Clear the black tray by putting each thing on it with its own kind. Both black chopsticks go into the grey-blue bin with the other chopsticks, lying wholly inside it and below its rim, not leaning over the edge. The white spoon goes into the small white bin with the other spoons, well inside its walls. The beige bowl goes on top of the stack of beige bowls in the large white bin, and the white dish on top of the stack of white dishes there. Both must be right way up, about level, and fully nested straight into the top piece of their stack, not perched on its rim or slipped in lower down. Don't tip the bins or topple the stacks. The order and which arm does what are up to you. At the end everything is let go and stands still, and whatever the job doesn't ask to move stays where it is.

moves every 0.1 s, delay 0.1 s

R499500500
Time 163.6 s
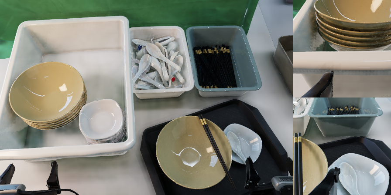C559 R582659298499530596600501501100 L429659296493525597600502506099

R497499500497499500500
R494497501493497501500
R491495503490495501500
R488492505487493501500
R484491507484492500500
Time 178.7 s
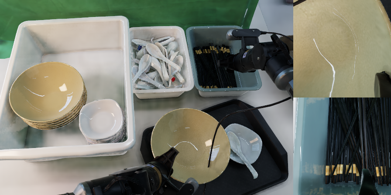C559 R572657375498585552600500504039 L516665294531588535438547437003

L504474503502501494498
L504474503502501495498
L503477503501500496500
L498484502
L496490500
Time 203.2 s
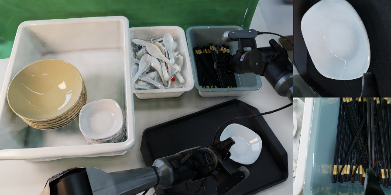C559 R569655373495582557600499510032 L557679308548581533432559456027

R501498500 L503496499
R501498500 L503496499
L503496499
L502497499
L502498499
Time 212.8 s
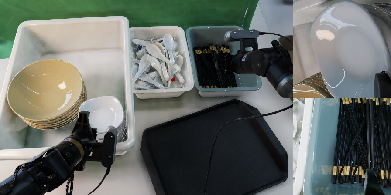C559 R569654373495581558600500510032 L468656317513577563488564424004

L496507499498500503497
L497505500499500502514
L498503501499500502513
L499502502499500502509
L499502501
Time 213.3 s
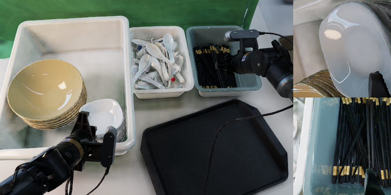C559 R569654373495581558600500510032 L467656317513577563488564424015

L498495496
L497488491
L496479487499499501506
L497473484499499500506
L498468483498499499518
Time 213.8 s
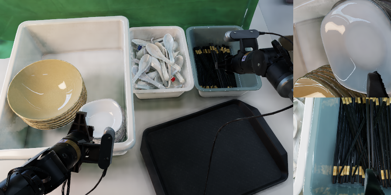C559 R569654373495581558600500510032 L466652315511577563486564425019

L497466483498500500516
L498471485498500500516
L498476487498500500510
L499486491498500500505
L500493494
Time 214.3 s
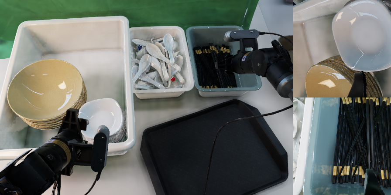C559 R569654373495581558600500510032 L465640311511576563487564425044

L501498495
L502499496
L502499496
L501499497
hold
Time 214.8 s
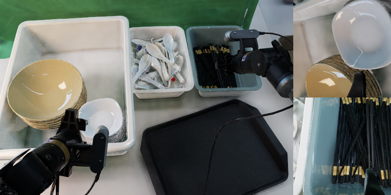C559 R569654373495581558600500510032 L465639310511577563486564424044

hold
hold
hold
hold
hold
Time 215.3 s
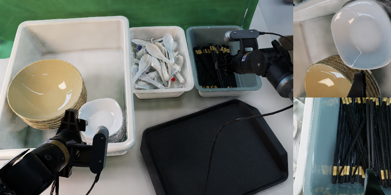C559 R569654373495581558600500510032 L465639310511578562487563424044

hold
hold
hold
hold
hold
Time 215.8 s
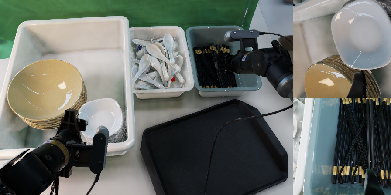C559 R569654373495581558600500510032 L465639310511578562487563424044

hold
hold
hold
hold
hold
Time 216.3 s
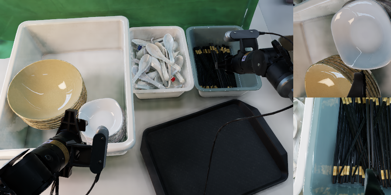C559 R569654373495581558600500510032 L465639310511578562487563424044

done
